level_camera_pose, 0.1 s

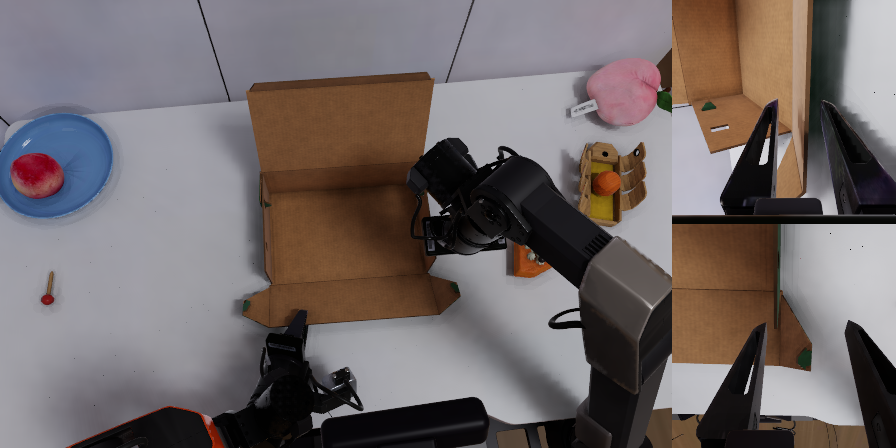R 167 756 245, -2 99 14, 100 1 10, 48. L -50 832 145, 24 46 85, 3 88 -48, 26. Camera 870, 0 94 34, 100 0 0
R542689311498599514600501510048 L488708286524546585503588452026

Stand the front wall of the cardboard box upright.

L488709288524546586504588452023
